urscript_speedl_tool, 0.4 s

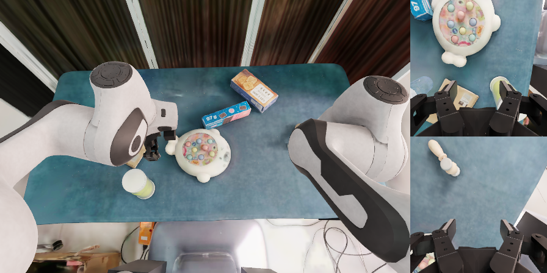R 288 631 223, -1 100 1, 39 1 -92, 64. L -159 617 252, 1 100 1, 6 1 -100, 62. Camera 869, -2 91 41, 100 2 0

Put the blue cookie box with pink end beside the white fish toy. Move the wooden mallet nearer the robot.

speedl(in_tool([0.072, -0.057, 0.051, 0.00, -0.01, -0.34]), a=5) # right
rq_move(63) # right
speedl(in_tool([0.084, -0.069, 0.048, 0.00, 0.01, -0.10]), a=5) # left
rq_move(69) # left
